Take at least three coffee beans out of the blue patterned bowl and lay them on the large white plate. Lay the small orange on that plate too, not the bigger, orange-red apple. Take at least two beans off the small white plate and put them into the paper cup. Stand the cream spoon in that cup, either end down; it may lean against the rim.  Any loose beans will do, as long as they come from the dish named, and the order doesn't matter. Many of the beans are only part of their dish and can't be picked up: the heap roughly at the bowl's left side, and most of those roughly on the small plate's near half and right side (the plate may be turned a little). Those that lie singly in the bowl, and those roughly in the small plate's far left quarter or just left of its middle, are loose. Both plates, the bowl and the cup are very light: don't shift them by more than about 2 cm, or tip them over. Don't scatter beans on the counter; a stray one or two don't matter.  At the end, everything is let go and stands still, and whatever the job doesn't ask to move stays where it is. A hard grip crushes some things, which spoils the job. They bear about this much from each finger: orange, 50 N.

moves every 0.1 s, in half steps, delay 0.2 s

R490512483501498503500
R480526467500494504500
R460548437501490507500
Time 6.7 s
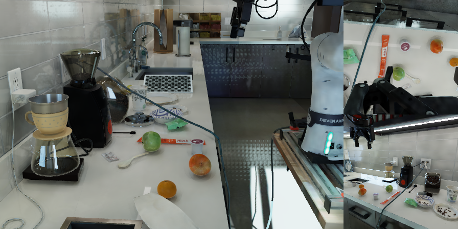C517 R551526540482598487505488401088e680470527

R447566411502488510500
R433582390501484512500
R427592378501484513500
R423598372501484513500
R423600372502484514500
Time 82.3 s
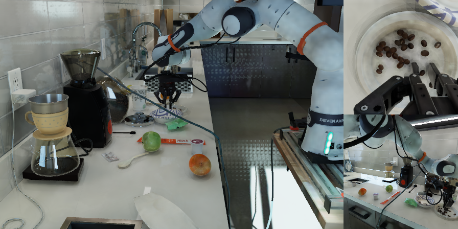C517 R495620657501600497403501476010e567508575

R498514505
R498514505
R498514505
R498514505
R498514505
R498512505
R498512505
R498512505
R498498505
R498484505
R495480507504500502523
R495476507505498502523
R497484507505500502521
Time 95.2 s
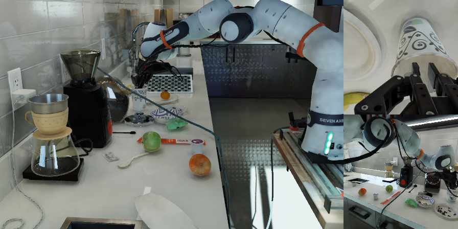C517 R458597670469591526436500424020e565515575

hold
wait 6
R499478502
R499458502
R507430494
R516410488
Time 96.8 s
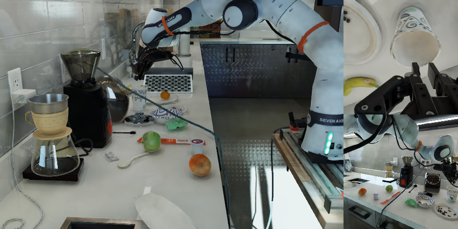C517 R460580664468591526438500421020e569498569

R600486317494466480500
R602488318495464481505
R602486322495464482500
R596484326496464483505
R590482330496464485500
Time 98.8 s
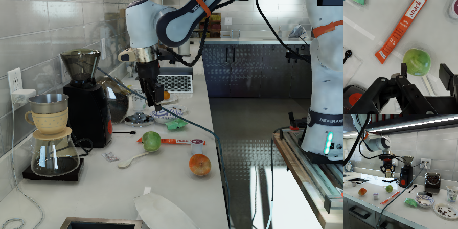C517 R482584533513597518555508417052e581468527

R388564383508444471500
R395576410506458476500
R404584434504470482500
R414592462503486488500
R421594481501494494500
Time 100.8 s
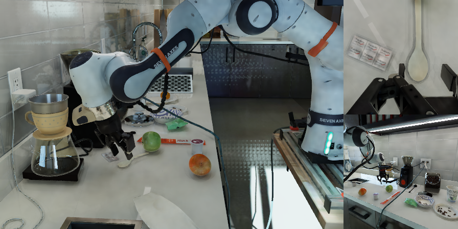C517 R459612506522593530581500442057e552506514

R504500500
R506502501
R506502501
R506502501
R506502501
R506502501
R506502501
R504500500
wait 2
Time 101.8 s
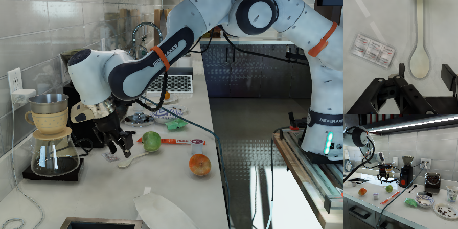C517 R459611506522593530581500442057e552506514

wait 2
R500502500
R501508503
R501512503
R500516504
R498518504
R497518503
R496520500
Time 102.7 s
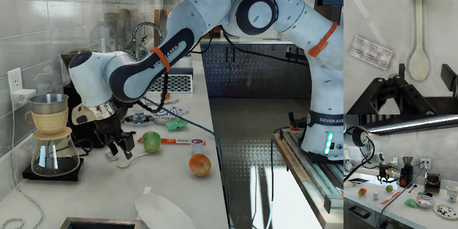C517 R459613507522593530581499442057e552506514

R496524500
R494524499
R494528499
R492530499
R491530496
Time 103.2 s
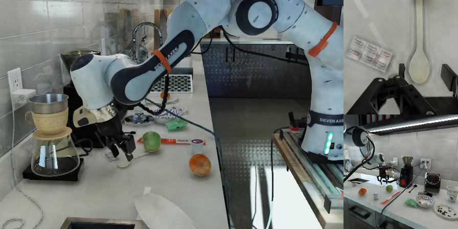C517 R460615507523592531582499442057e552507514

R491530496
R491530496
R488530497
R488530497
R488530497
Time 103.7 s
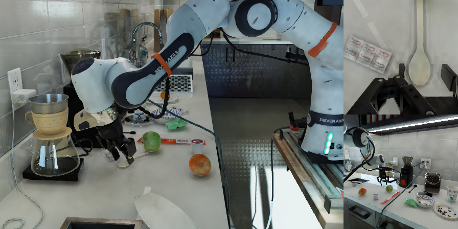C517 R460618507523593530582499442057e552508514

R488530497
R488530497
R486530496
R486530496
R486530496
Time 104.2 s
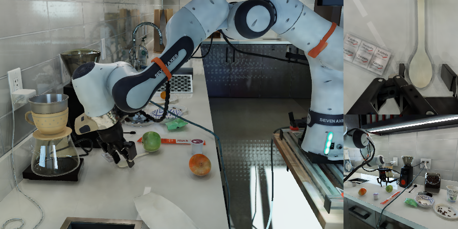C517 R461621507523593530582499442057e552509514

R486530496
R500500500500500500500
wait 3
R500500500500500500460
R500500500500500500460
R500500500500500500460
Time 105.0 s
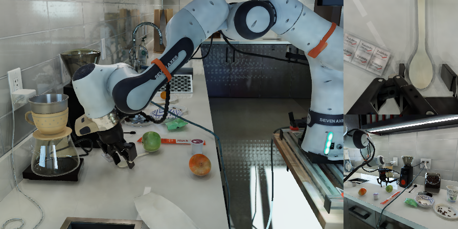C517 R461621507523593530582499443055e551509514

R503504499500500500460
R503506499500500500467
R503506499500500500467
R503506499500500500467
R503506499
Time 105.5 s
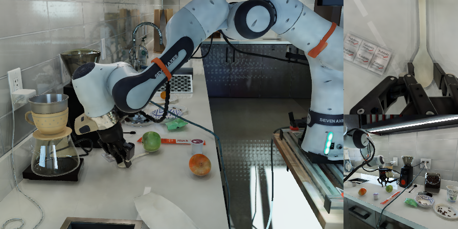C517 R460620507522593530582499443033e552509514

R503506499
R503506499
R503506499
R503506499
R503506499
R503506499
R503506499
R503506499
R503506499
R503506499
R503506499
R510500482
R517492466
R524478451
R528466442
R530428456
R531392474
R537348496
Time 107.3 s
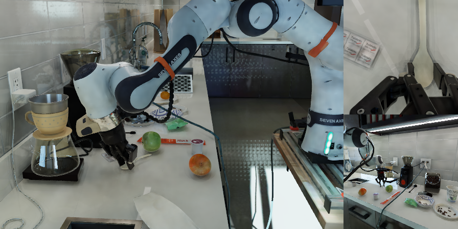C517 R464619501523593530583498444033e554504513

R545318511
R555318539498510504490
R561328564495514507490
R564362594487530520490
R565390611478544534490
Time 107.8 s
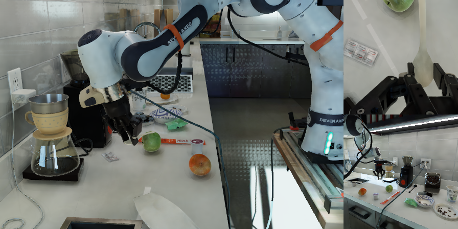C517 R468592503521593530581500442033e563487515

R563414630472554544490
R567426645471560551490
R570432653471562551490
R570432653472564553490
R566432653480566550490
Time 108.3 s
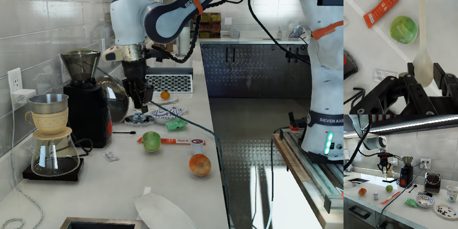C517 R476577527505599510559506420033e583466527

R561430654486566546490
R548430654493566541490
R532432656495568537490
R512436661497568536490
R497440665498566534490
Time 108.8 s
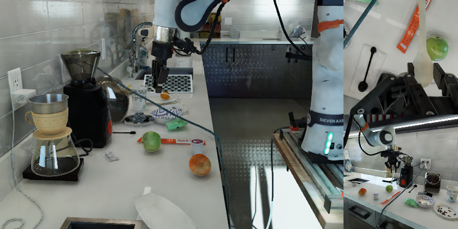C517 R487569559481598505520509402033e603456533

R480446670498562534490
R468448672501558533490
R453452676503548534490
R442460678504540535490
R424466683507534534490
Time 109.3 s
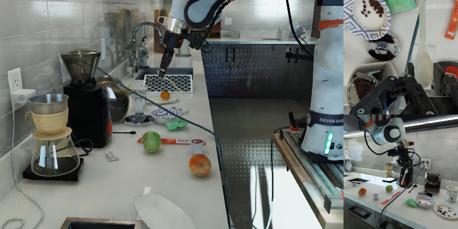C517 R489561591465593515480509402033e607455536

R411472688510530533490
R398476691513526530490
R391480693513524530490
R385482692514522528490
R379484691514522528490
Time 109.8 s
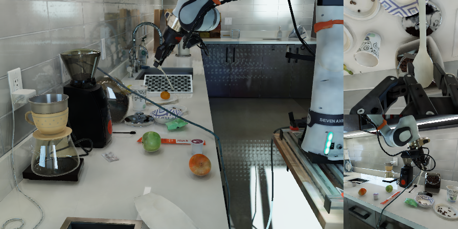C517 R482557621452583528457505410033e599459544

R372484691514520528490
R367486688511520529490
R368488680511518529490
R373488676512518527490
R385488648511514525490
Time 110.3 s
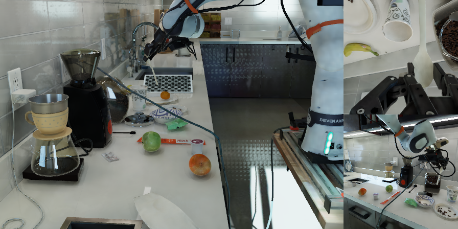C517 R469556653446573541442503418033e584471555

R396488622509512524490
R417486584505508518490
R435484552505504513490
R449482528503500508490
R458482516504500506490
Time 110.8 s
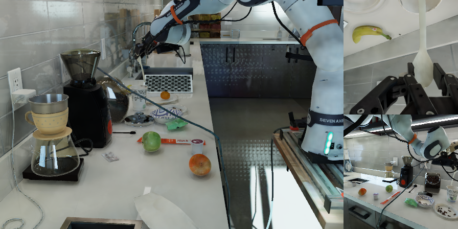C517 R458557672443567548436501423033e574485565

R464482513502498505490
R469484510
R472486509
R477482507
R482480505
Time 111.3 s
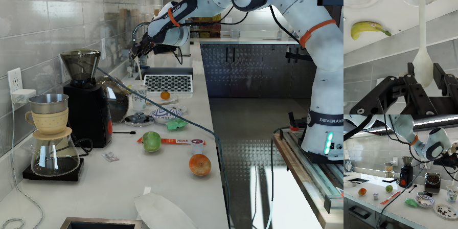C517 R455557673442565549436500423033e572489566

R488480501
R496486500
R501494498
R504500500
R505502498
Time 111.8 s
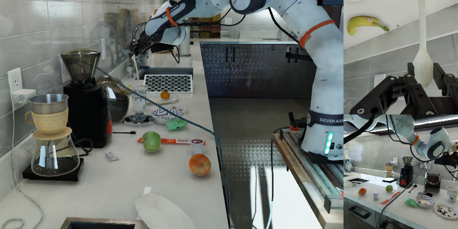C517 R452554674441564549436500423033e571491567

R505502498
R503502497
R503502497
R503502497
R503502497
R503502497
R503502497
R503502497
R503500497
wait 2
R501496498
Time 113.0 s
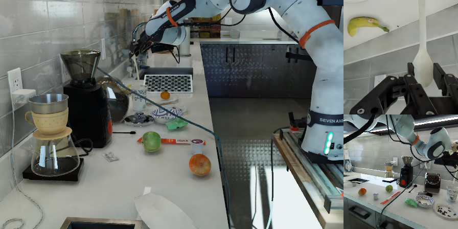C517 R453555674441564549436499423033e571491567

R501496498
R501516498
R501536498
R503558499
R501572503
R497580507
R495584511
R493584512
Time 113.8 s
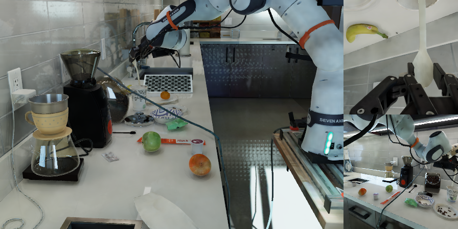C517 R454563673441566547437499423033e571493568

R493582512
R493572512
R490560513505502504490
R489546515505502504490
R488536517505502504490
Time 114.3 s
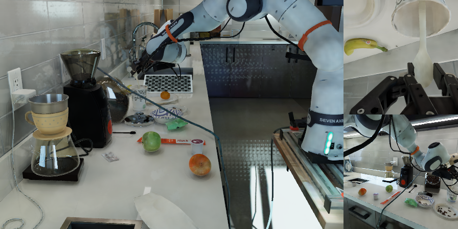C517 R454578672442566547437500423033e569498571

R486532516503502503490
R486530518504502506490
R486530518504502506490
R486532518504502506490
R485524520505502504490
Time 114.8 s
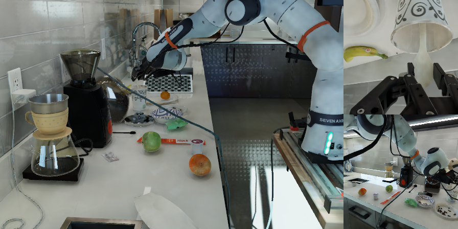C517 R455584672442566547436500423033e568502572

R485514520505500504490
R485506520505500504524
R486500518505500504524
R486500518505502504524
R486502516505502504517
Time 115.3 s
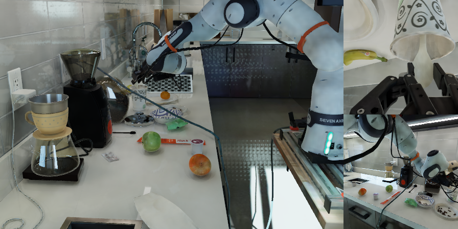C517 R455587672442566547436500423040e567504573

R487504514503502503507
R491504511
R494500508
R498498505
R499496502
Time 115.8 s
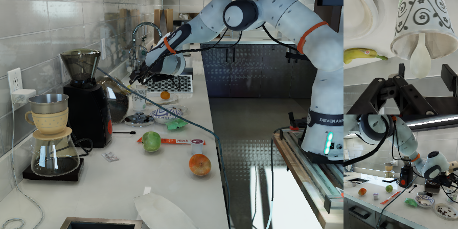C517 R453588674441565549436499423057e567506574

R502496501
hold
R503500497
R502500495
R502502495
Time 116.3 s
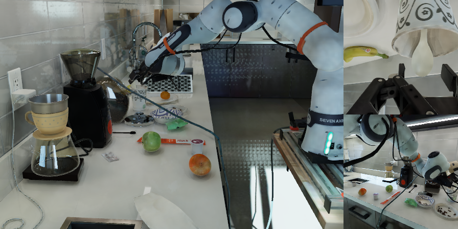C517 R453587675441564549436500423057e566507574

R502502495
R502502495
R503502497
R503502497
R503502497
R503502497
R503502497
R503502497
R503500497
hold
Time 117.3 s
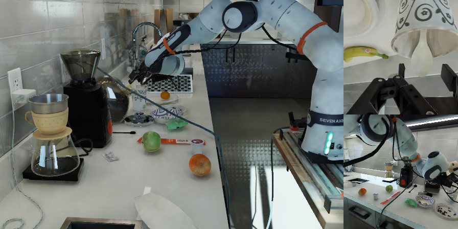C517 R453587674441564549436500423057e566507574

hold
hold
R501496498
R501496498
hold
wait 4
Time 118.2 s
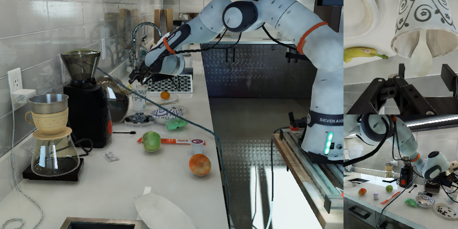C517 R453587674441564549436500423057e566507574

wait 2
R510488491
R523476482
R533456471
R538438462
R530438463507486490500
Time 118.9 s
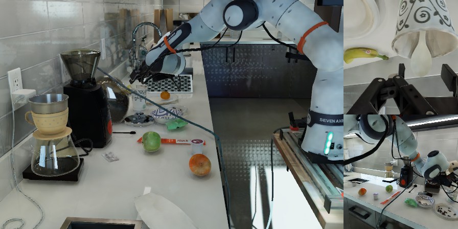C517 R455585673442565549436500424057e568503573

R515448465514474478500
R504464471521460461500
R498478479525452452500
R492486488530446447500
R485488494532444446500
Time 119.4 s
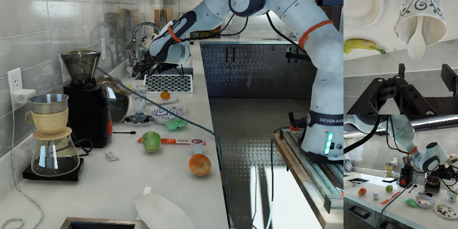C517 R458576668445570545447513416057e571493569

R476486500532442446500
R470486504534442447500
R464484508534442447500
R460486511534442447500
R455488513534440447500
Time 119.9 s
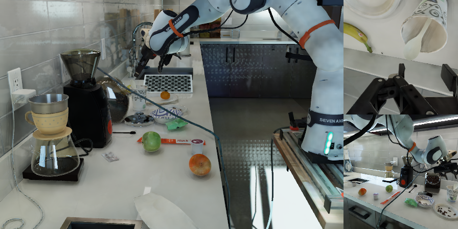C517 R458574665456580540486538409057e571491567

R452492516536440448500
R448496519536440448500
R447500521536440448500
R451502522527456464500
R456504525520472480500
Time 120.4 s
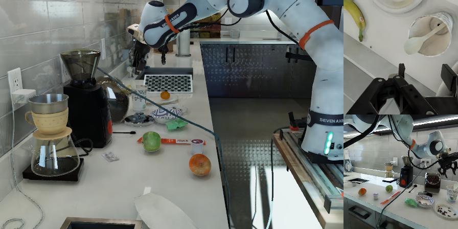C517 R456571663471586541532549419057e568494567

R465508526514484493500
R472508525512488499500
R473508521509490500500
R474504519509492500500
R473500517508494501500
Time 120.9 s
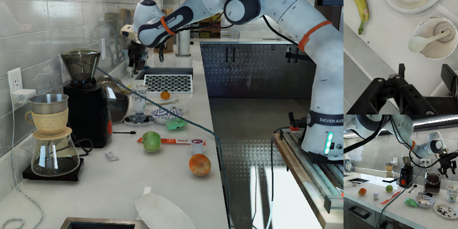C517 R453572664475587543544550425057e565500567

R476494514505496502500
R480484511505496504500
R485480509
R493480506
R497488501
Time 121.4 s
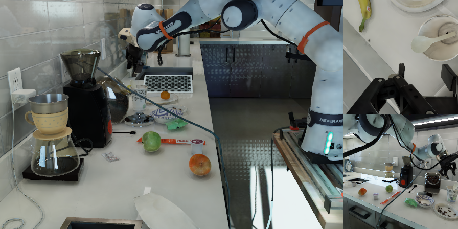C517 R450573666474585545546552428057e564504568

R501496498
R501502494
R501504494
R501504494
R502504495
R503504497
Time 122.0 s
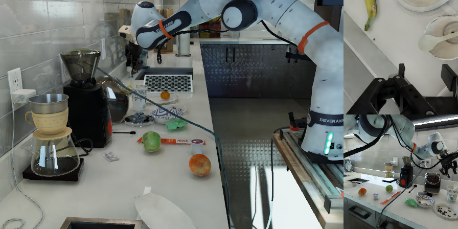C517 R450571666473585546546553429057e564504569

R503504497
R503502497
R503502497
hold
hold
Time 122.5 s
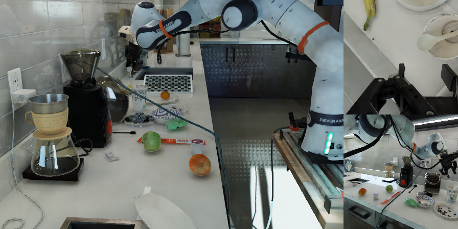C517 R450572666473585546546553428057e564504569

hold
R501496498
R501496498
R522500494492520503463
R544502489487540505463
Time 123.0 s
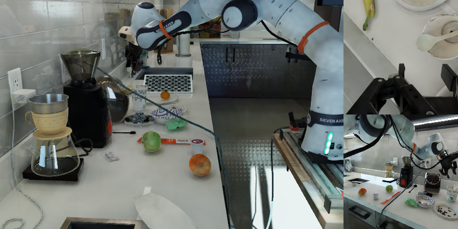C517 R450572666473585545546553429057e564503568

R566508483479560508466
R581510479475574507476
R586514472473580508487
R584516469470584509500
R582522468470584509500
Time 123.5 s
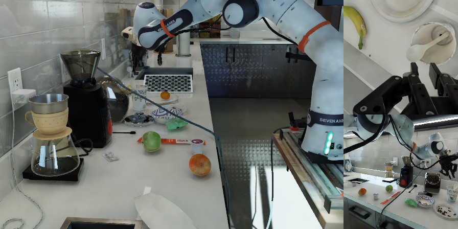C517 R459575665482588543519546414020e565500567

R578526471472584509500
R573532473472584509500
R569538473472584509500
R564544474472584509500
R560546474472584509500
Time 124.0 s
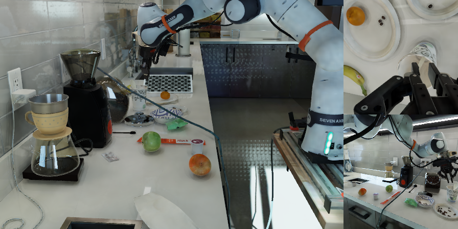C517 R472581662496594532472530409021e566497566

R554552476474584510500
R550556481474584510500
R547562483474584510500
R543566486472584509500
R539570486472584509500
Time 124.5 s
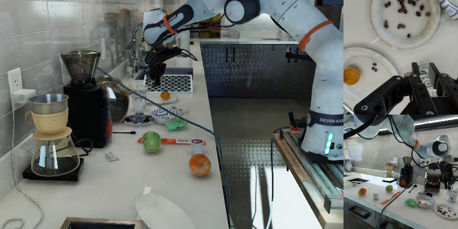C517 R483591658502599517429513430021e567497568

R535570485472584509500
R531572483480562506500
R529572480488540503500
R523570477493522501500
R517568477497514503500
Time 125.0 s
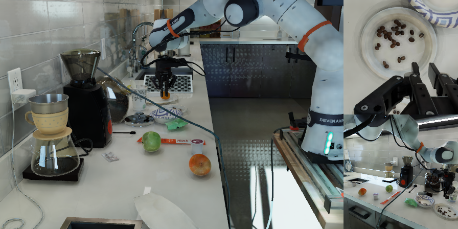C517 R492604656501600501407501464021e568499571

R506546481499510502500
R497526488499508502500
R489508491501508503500
R485500495500508504500
R486498496500506504500
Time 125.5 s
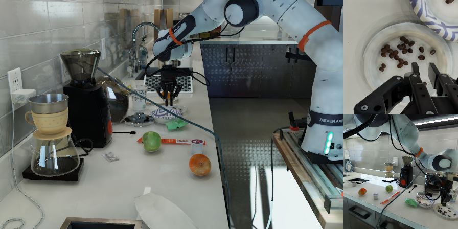C517 R496612653501600500406501467021e568499570

R488498497499506502500
R492498499
R494498499
R497498503
R500498504
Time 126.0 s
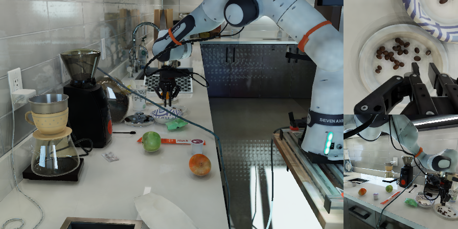C517 R494612652500600500405499470021e568499570

R500500504
hold
hold
hold
hold
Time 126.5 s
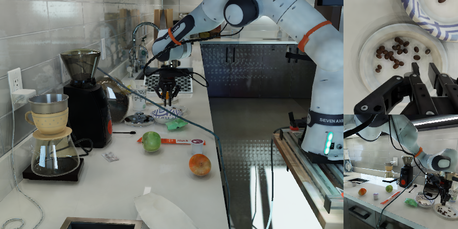C517 R494612653500600500405500470021e567499570

R499508502
R499514502
R498518504
R498520504
R498522504
R498520505
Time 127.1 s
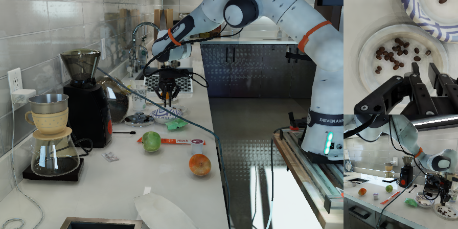C517 R495613652500600500405500470021e567500570

R498520505
R495522507
R495520507
R494522508
R494522508
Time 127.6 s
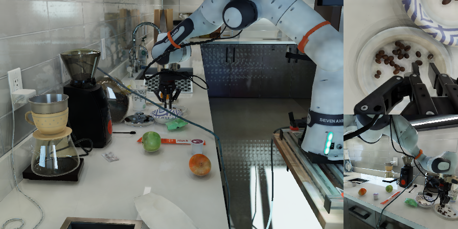C517 R495616652501600499405501470021e566502570

R494520508
R493520510
R493520510
R493520510
R493522510
